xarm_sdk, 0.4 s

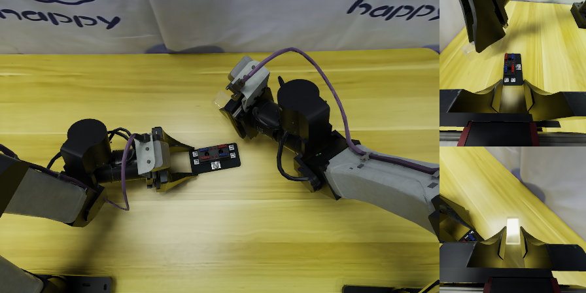R 368 4 47, 56 73 -39, 80 -61 1, 32. L 255 80 18, 19 -95 -24, -98 -19 0, 50. Camera 143 11 629, 23 2 -97, 3 -100 -1
right.set_servo_cartesian([367.8, 4.4, 46.6, 178.8, -67.3, 53.9])
right.set_gripper_position(309)
left.set_servo_cartesian([255.2, 79.9, 17.5, 179.8, -76.3, -78.6])
left.set_gripper_position(487)

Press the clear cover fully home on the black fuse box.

right.set_servo_cartesian([338.5, 21.9, 80.1, 161.9, -68.2, 88.7])
right.set_gripper_position(183)
left.set_servo_cartesian([258.1, 82.0, 15.7, 180.5, -75.5, -77.7])
left.set_gripper_position(340)
